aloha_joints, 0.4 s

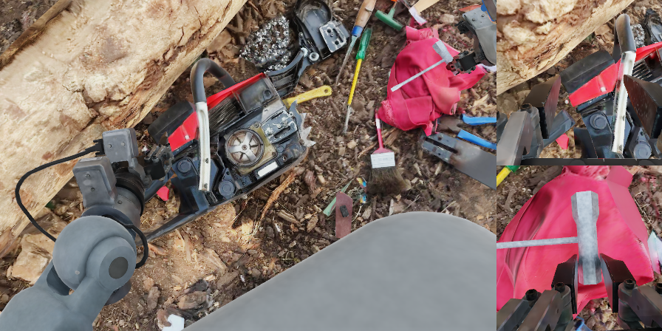R joints -55 24 -3 60 58 -33 -19, 399 -632 101, 35 -1 -94, 0 -100 1, 21. L joints 37 -51 30 -111 -73 26 -37, 484 -18 275, 63 -45 -63, -42 -88 21, 54. Camera 84 25 1191, 29 -16 -94, -50 -87 0
[0.649, -0.892, 0.526, -1.930, -1.269, 0.455, -0.640, 0.54, -0.965, 0.419, -0.044, 1.042, 1.008, -0.578, -0.339, 0.21]

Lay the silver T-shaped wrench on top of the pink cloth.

[0.649, -0.892, 0.526, -1.930, -1.269, 0.455, -0.640, 0.54, -0.945, 0.444, -0.060, 1.006, 0.989, -0.565, -0.350, 0.00]
